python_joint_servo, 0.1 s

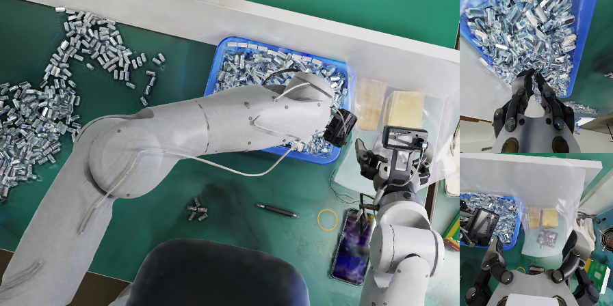R joints -88 -80 93 -127 -77 -3 63, 464 -247 213, 83 11 -54, 13 -99 0, 121. L joints -12 -101 34 -54 14 -34 -53, 500 -43 136, 24 6 -97, -94 26 -22, 6. Camera 183 -5 1266, 18 4 -98, 24 -97 0
right.servo_j([-1.535, -1.398, 1.631, -2.216, -1.348, -0.058, 1.100])
right.gripper.move(0.121)
left.servo_j([-0.210, -1.765, 0.588, -0.935, 0.236, -0.592, -0.918])
left.gripper.move(0.006)

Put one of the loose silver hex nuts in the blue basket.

left.servo_j([-0.210, -1.765, 0.588, -0.934, 0.237, -0.593, -0.918])
left.gripper.move(0.000)
